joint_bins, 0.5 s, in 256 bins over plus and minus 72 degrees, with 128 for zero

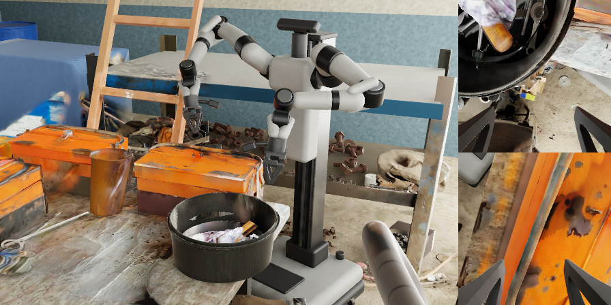R joints -34 112 -41 -139 -6 -23 -43, 320 -238 271, 15 33 -93, 73 59 33, 52. L joints -45 61 -46 -128 24 80 -37, 418 209 230, 16 -3 -99, -82 -55 -11, 75. Camera 1678 1152 887, -70 -63 -34, -67 75 0

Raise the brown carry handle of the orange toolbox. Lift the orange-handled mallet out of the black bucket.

128 132 118 131 140 137 142 108 145 109 156 156 215 131 226 178
